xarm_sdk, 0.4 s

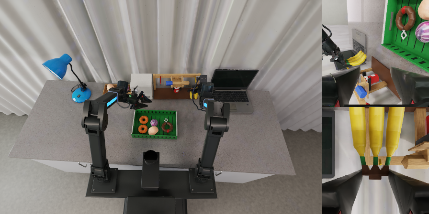R 558 -295 194, 87 1 -49, -1 100 0, 43. L 413 37 199, 5 -86 -51, -4 50 -86, 53. Camera -133 -39 1094, 50 0 -86, 0 -100 0
right.set_servo_cartesian([558.0, -294.9, 194.2, 179.9, 61.0, -179.3])
right.set_gripper_position(432)
left.set_servo_cartesian([413.2, 36.9, 198.8, -120.4, -0.7, -176.1])
left.set_gripper_position(537)

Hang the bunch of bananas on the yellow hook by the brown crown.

right.set_servo_cartesian([560.1, -295.2, 197.8, 180.2, 61.9, -179.1])
right.set_gripper_position(331)
left.set_servo_cartesian([413.2, 36.9, 198.7, -120.4, -0.6, -176.1])
left.set_gripper_position(546)
